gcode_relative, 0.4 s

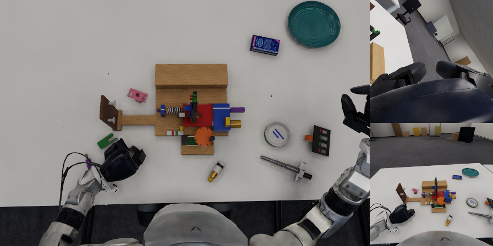R 317 -275 364, 57 82 -4, 46 -28 84, 13, tips -19 70 118, -18 98 117, -53 46 56. L 243 207 12, 64 12 -76, 17 -98 0, 37, tips 9 61 125, 14 113 123, 51 52 62. Camera 147 23 832, 22 1 -98, 3 -100 0

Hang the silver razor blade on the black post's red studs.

T1 G91 G1 X0.0 Y0.0 Z0.0 A0.0 B0.0 C0.0 S19.0
T2 G91 G1 X6.8 Y-10.7 Z32.4 A-5.3 B-0.7 C0.0 S22.4
